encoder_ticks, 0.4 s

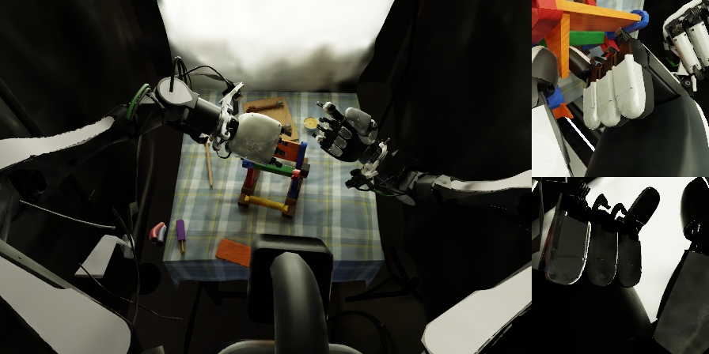R joints -48 -70 76 164 -68 -79, 415 -101 274, 29 11 95, -56 -78 26, 22, tips 45 96 67, 46 47 72, 24 75 6, 38 73 -9, 50 73 -26. L joints 14 -63 70 113 -56 2, 417 56 115, -10 2 -99, -21 -98 1, 5, tips 39 -88 68, 39 -55 70, 23 -73 11, 38 -73 -4, 48 -73 -18. Camera -12 25 755, 50 1 -86, 3 -100 1
1497,1247,2918,3915,1270,1153,22,45,96,67,46,47,72,24,75,6,38,73,-9,50,73,-26,2208,1336,2845,3330,1415,2071,5,39,-88,68,39,-55,70,23,-73,11,38,-73,-4,48,-73,-18

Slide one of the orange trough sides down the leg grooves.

1497,1247,2918,3915,1270,1153,20,45,96,67,46,47,72,24,75,6,38,73,-9,50,73,-26,2208,1336,2845,3330,1415,2071,17,39,-90,69,39,-53,71,23,-73,11,38,-73,-4,48,-73,-18
